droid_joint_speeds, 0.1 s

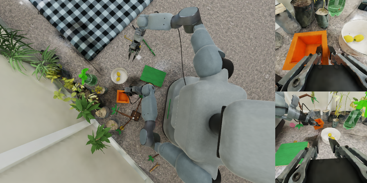R joints -42 31 -16 51 42 32 -73, 400 -359 201, 22 83 -52, 97 -26 0, 33. L joints 32 -91 65 -61 -76 -13 -71, 443 -92 74, 74 10 -67, 9 -99 -6, 17. Camera 286 -44 1251, 2 -6 -100, -99 -15 -1

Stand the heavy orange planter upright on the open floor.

[0.00, 0.00, 0.00, 0.00, 0.00, 0.00, 0.00, 0.69, 0.02, 0.00, -0.01, 0.03, 0.00, 0.01, 0.02, 1.00]
